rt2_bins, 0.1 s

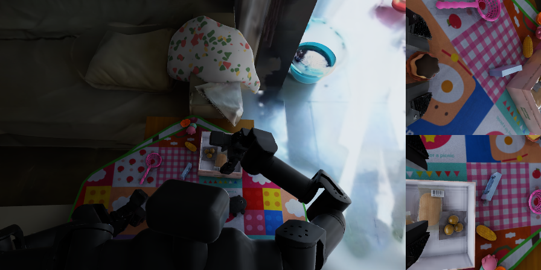R 419 -105 124, 3 36 -93, 100 -7 0, 73. L 261 174 38, 49 -41 -77, -64 -77 -1, 44. Camera -39 -16 1307, 44 -1 -90, 1 -100 1

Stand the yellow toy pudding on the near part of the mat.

0 128 128 128 128 128 128 28 128 128 126 128 128 128 255
